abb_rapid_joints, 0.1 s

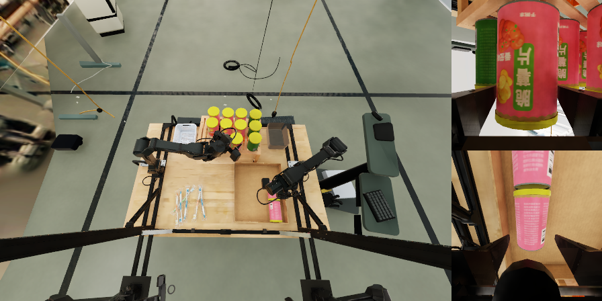R joints 32 75 50 -64 -1 -57, -108 -290 89, 0 0 -100, 1 100 0, 79. L joints 0 102 82 -7 -39 -17, 99 -47 274, 61 -71 -35, 76 65 -1, 69. Camera -287 -8 1014, 40 2 -91, 1 -100 -1
T_ROB_R: MoveAbsJ [32.0,75.4,49.8,-63.8,-0.8,-57.2], vmax, fine, tool0;
T_ROB_R: g_MoveTo 78.9;
T_ROB_L: MoveAbsJ [-0.5,101.9,82.1,-6.5,-38.6,-17.3], vmax, fine, tool0;
T_ROB_L: g_MoveTo 69.0;

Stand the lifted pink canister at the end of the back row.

T_ROB_R: MoveAbsJ [32.0,76.3,47.0,-60.2,-0.9,-57.4], vmax, fine, tool0;
T_ROB_R: g_MoveTo 79.8;
T_ROB_L: MoveAbsJ [0.7,104.2,83.6,-5.2,-37.6,-16.1], vmax, fine, tool0;
T_ROB_L: g_MoveTo 58.6;
